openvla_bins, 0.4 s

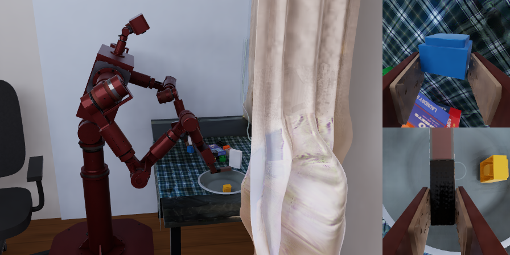R 95 184 1718, 41 81 43, 28 33 -90, 17. L 0 96 2002, 28 95 14, -79 15 60, 34. Camera 850, 0 -94 -34

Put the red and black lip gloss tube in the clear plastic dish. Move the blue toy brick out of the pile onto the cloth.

133 172 116 128 128 128 0 123 154 136 128 128 128 0
